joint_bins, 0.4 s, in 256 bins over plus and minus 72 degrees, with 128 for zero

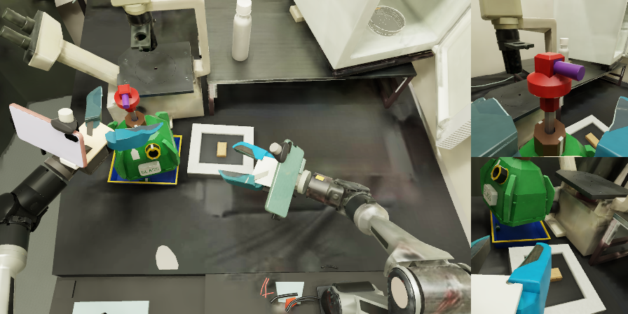R joints -1 82 -28 -75 -59 165, 339 -57 147, 57 78 -26, 82 -52 24, 56. L joints 17 72 -49 81 -53 69, 419 151 296, 78 -62 -4, -62 -78 0, 19. Camera -2 10 846, 45 -10 -89, -12 -99 5

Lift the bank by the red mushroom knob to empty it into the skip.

114 127 136 122 127 120 110 128 128 128 128 128 128 23
